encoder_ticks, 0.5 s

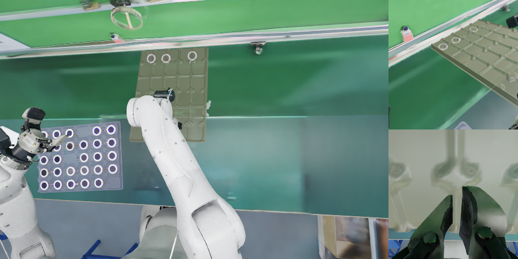R joints -161 102 122 -43 71 33 76, 501 -16 105, -10 0 -100, 0 -100 0, 5. L joints 82 -45 -103 -102 22 -35 -38, 519 312 301, 76 -64 -11, -64 -77 0, 126. Camera 453 -205 835, 6 15 -99, 0 -99 -15
211,3203,3441,1561,2851,2422,2911,5,2981,1535,880,882,2298,1649,1611,126

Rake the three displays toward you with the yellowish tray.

326,3137,3524,1265,2934,2525,2736,3,2981,1535,880,882,2298,1649,1611,126
